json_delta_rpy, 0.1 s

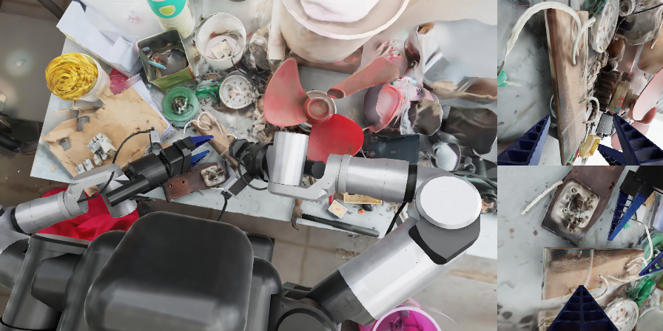R 296 -29 96, 6 43 -90, 42 81 41, 0. L 314 62 68, 63 -61 -48, 48 -18 86, 71. Camera 186 -82 932, 10 2 -99, 18 -98 0

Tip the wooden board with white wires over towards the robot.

{"right": {"position": {"x": -1.4, "y": -3.0, "z": 8.7}}, "left": {"position": {"x": 0.3, "y": 5.5, "z": 11.1}, "rotation": {"roll": 1.4, "pitch": 2.6, "yaw": -1.6}, "grip": 0.70}}
